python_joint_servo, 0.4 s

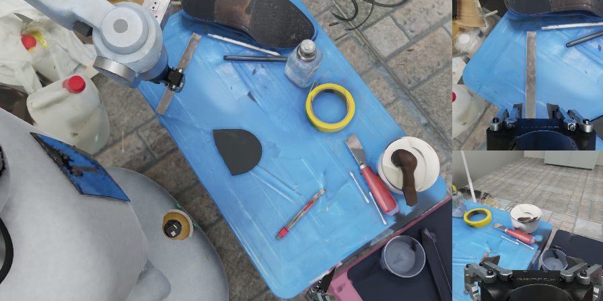R joints -112 76 73 137 19 -33 -38, 304 -333 155, 79 21 -57, 27 -96 2, 103. L joints -1 -34 59 -129 -143 -13 -84, 307 175 59, 16 7 -98, 44 -90 1, 40. Camera 146 -179 972, 17 19 -97, 75 -66 0
right.servo_j([-1.952, 1.330, 1.270, 2.383, 0.329, -0.572, -0.665])
right.gripper.move(0.103)
left.servo_j([-0.021, -0.594, 1.026, -2.259, -2.488, -0.227, -1.464])
left.gripper.move(0.040)

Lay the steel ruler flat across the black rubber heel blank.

left.servo_j([-0.082, -0.584, 1.125, -2.133, -2.516, -0.152, -1.337])
